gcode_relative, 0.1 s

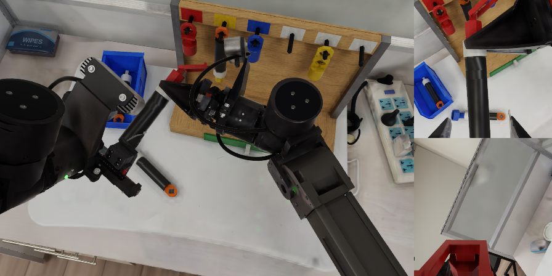R 387 108 363, 27 96 -3, 39 -13 -91, 26. L 304 150 385, 69 -31 -66, -49 -87 -11, 49. Camera 120 1 817, 40 8 -91, 19 -98 0

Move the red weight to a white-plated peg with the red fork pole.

T1 G91 G1 X0.2 Y0.0 Z-0.4 A0.0 B0.0 C0.0 S0.0
T2 G91 G1 X5.6 Y-1.7 Z-7.1 A-0.8 B-0.1 C0.5 S50.1
